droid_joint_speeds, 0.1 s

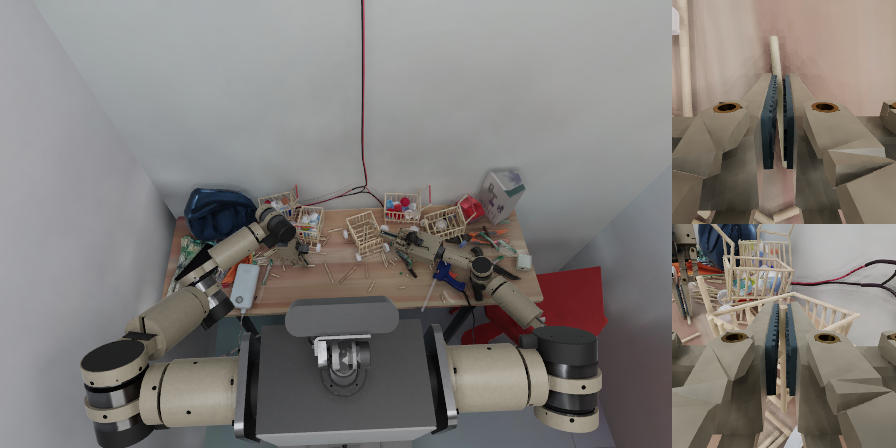R joints 124 -72 42 65 -65 27 -88, 504 -157 134, 52 82 -24, 85 -52 7, 4. L joints -136 -106 147 -49 -41 78 47, 470 109 19, -4 -27 -96, -99 14 0, 3. Camera -147 7 1267, 52 -1 -85, -4 -100 -2

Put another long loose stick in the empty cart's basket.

[0.00, 0.00, 0.00, 0.00, 0.00, 0.00, 0.00, 0.98, 0.00, -0.02, 0.10, -0.02, 0.08, 0.04, -0.04, 1.00]
